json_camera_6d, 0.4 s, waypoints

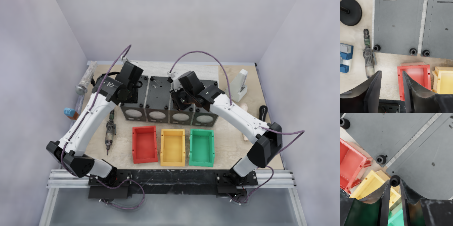R 28 -37 871, -51 -2 86, 75 -50 44, 16. L -179 -68 804, -11 -18 98, 99 6 12, 31. Camera 970, 1 -47 -88
{"right": {"position": [0.028, -0.037, 0.871], "rotation": [-0.423, -0.864, -0.273, 0.746, -0.503, 0.436], "gripper": 0.016}, "left": {"position": [-0.179, -0.068, 0.804], "rotation": [0.083, -0.982, -0.168, 0.990, 0.063, 0.122], "gripper": 0.031}}

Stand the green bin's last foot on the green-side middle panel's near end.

{"right": {"position": [0.017, -0.041, 0.871], "rotation": [-0.436, -0.847, -0.303, 0.698, -0.531, 0.480], "gripper": 0.011}, "left": {"position": [-0.178, -0.068, 0.806], "rotation": [0.086, -0.983, -0.165, 0.990, 0.066, 0.124], "gripper": 0.031}}
